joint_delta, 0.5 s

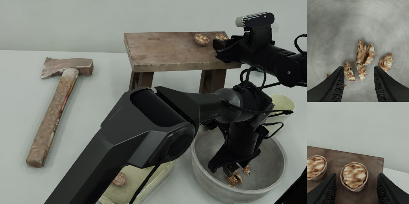R joints 20 111 -67 -1 -17 2, 517 -114 209, 88 33 -35, 35 -94 -1, 45. L joints -57 135 -107 3 54 -87, 281 -118 41, 11 -17 -98, 46 -86 20, 34. Camera -234 214 718, 72 -17 -68, -12 -98 13

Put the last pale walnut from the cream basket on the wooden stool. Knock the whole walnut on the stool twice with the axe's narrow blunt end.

R498491504484502510501 L493424560512514505501
